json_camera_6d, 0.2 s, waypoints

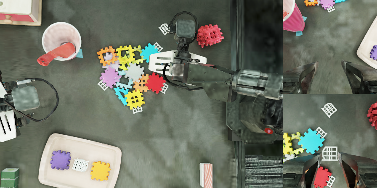R 81 -98 809, -13 -25 96, 99 4 15, 30. L -296 24 702, 24 -7 97, 30 95 -1, 51. Camera 840, 13 -4 -99
{"right": {"position": [0.081, -0.098, 0.809], "rotation": [0.075, -0.967, -0.242, 0.988, 0.040, 0.146], "gripper": 0.030}, "left": {"position": [-0.296, 0.024, 0.702], "rotation": [0.923, -0.290, -0.252, 0.297, 0.955, -0.008], "gripper": 0.051}}

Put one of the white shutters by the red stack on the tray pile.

{"right": {"position": [0.057, -0.066, 0.806], "rotation": [-0.056, -0.964, -0.260, 0.985, -0.095, 0.142], "gripper": 0.025}, "left": {"position": [-0.296, 0.024, 0.702], "rotation": [0.923, -0.292, -0.251, 0.299, 0.954, -0.008], "gripper": 0.051}}
